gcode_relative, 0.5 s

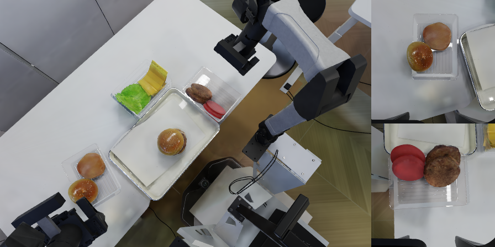R 260 -387 136, 9 36 -93, 99 -7 7, 73. L 261 278 173, 39 -13 -91, -31 -95 0, 73. Camera 153 5 765, 15 -18 -97, -77 -64 0

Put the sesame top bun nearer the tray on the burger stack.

M2
